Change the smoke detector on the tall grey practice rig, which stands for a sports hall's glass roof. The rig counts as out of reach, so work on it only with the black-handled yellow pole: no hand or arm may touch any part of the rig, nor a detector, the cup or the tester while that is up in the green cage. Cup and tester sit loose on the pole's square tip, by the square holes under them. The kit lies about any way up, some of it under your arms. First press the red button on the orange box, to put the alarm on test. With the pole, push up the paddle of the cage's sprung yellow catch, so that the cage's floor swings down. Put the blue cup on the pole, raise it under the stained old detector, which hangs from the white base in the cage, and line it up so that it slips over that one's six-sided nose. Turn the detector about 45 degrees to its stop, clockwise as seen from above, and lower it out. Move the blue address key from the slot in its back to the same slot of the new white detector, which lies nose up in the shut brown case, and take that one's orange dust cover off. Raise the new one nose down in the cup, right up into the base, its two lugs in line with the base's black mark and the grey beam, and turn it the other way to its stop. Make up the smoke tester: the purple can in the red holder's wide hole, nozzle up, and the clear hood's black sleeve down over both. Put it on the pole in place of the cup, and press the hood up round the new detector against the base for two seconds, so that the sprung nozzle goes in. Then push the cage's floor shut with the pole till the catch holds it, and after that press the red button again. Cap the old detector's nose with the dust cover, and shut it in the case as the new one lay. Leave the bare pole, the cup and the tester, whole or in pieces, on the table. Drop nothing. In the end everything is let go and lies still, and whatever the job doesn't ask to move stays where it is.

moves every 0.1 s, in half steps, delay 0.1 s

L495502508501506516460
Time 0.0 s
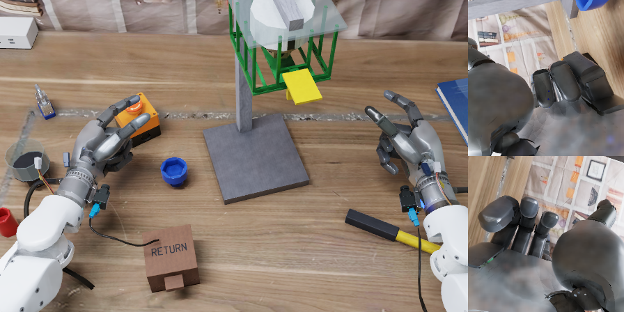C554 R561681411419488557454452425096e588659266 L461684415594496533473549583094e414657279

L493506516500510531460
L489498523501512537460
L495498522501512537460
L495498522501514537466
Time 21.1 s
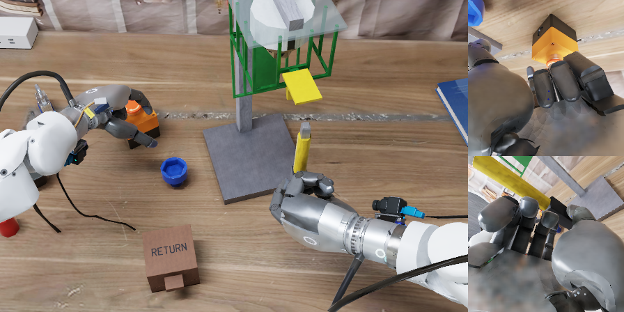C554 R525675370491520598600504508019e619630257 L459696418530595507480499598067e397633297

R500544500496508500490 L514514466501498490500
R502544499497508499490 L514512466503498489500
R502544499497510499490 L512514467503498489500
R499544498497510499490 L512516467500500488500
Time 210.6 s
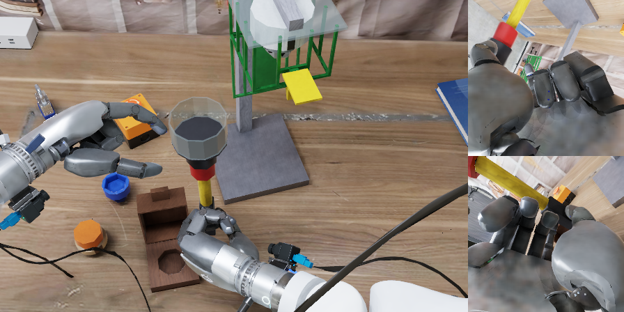C554 R489685363493514599599511506017e607631289 L475644363575566498503500600052e390642249

R496528474494498494490 L512508493
R501528478495500496490 L511504495
R503528482495500496490 L513506494499500503500
R503530482495498496490 L515506493
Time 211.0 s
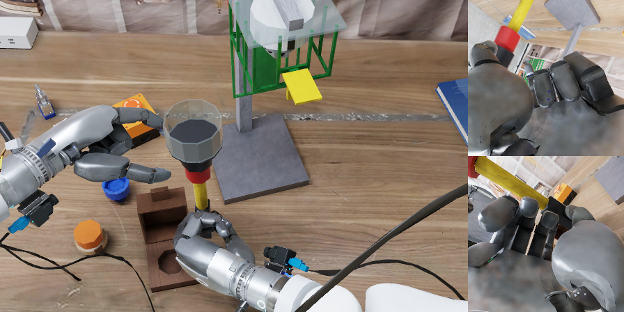C554 R488685362493514599599511506017e606632289 L477645362574568497504500600052e390642249

R503530482494498494490 L515504493500500504500
R506530482494498494490 L511504495
R503522486 L510500496
R502512492 L503500498
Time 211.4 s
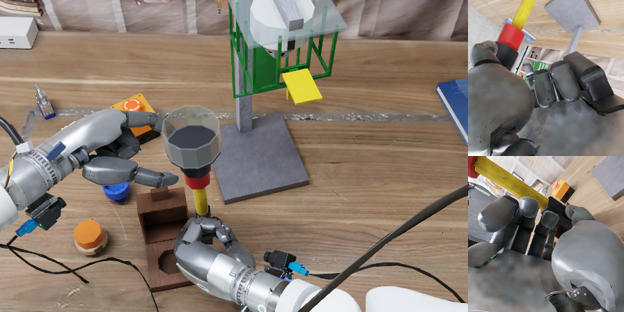C554 R488687360492516598599509506017e606632289 L479646361572569497504500600052e389641249

R502508496
R502506499
hold
hold
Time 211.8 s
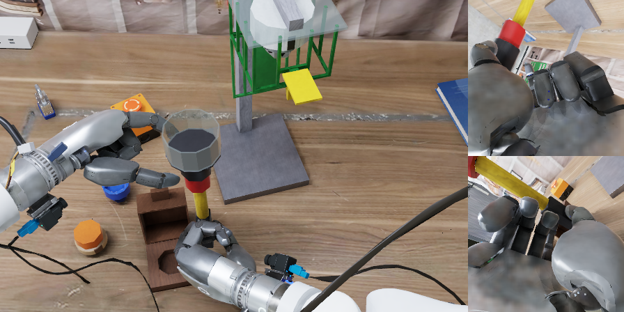C554 R488688359492517598599509506017e606632288 L480646361572569497504500600052e389641249

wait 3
L507508500501502502500
L517514501503504501500
L522516501502506499500
L519518500
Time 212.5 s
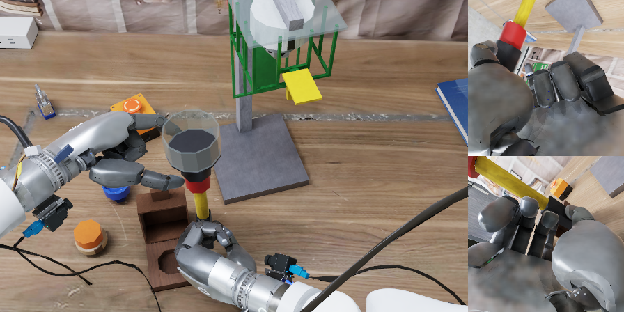C554 R488688359492517598599509507017e606632288 L482647361572570497506499600052e389642250

L517516501
L516514499
L512512500
L510512501
